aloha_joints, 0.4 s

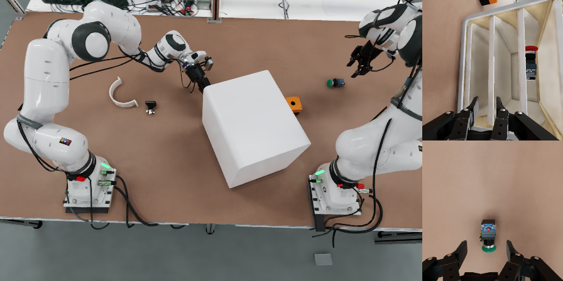R joints -9 15 -10 -125 15 135 55, 522 -675 115, -2 13 -99, -99 -11 1, 67. L joints -16 48 -24 -96 -49 105 49, 333 5 112, -74 -58 -33, -28 -17 94, 32. Camera -303 7 1066, 41 0 -91, 3 -100 1
[-0.279, 0.842, -0.415, -1.682, -0.858, 1.841, 0.847, 0.36, -0.153, 0.268, -0.172, -2.177, 0.262, 2.364, 0.959, 0.74]

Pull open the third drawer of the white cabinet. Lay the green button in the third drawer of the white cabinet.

[-0.276, 0.841, -0.417, -1.681, -0.873, 1.832, 0.864, 0.36, -0.152, 0.259, -0.174, -2.188, 0.276, 2.375, 0.969, 0.74]
